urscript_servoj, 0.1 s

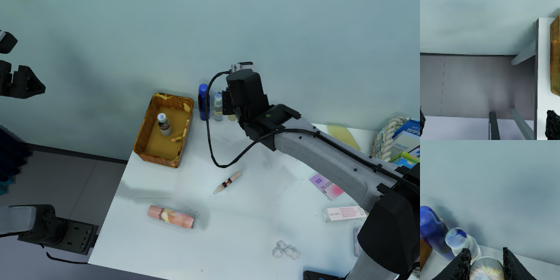R joints 46 113 93 -12 25 15, 448 -45 215, 83 24 -49, 28 -96 0, 27. L joints 13 76 99 -84 6 9, 275 446 322, 49 1 -87, 2 -100 1, 94. Camera -5 -52 710, 49 9 -87, 18 -98 0
servoj([0.7981, 1.9789, 1.6170, -0.2082, 0.4320, 0.2699]) # right
rq_move(181) # right
servoj([0.2234, 1.3335, 1.7336, -1.4597, 0.1070, 0.1629]) # left
rq_move(0) # left

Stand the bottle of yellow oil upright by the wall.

servoj([0.7264, 1.9477, 1.5366, -0.1233, 0.3718, 0.2115]) # right
rq_move(255) # right
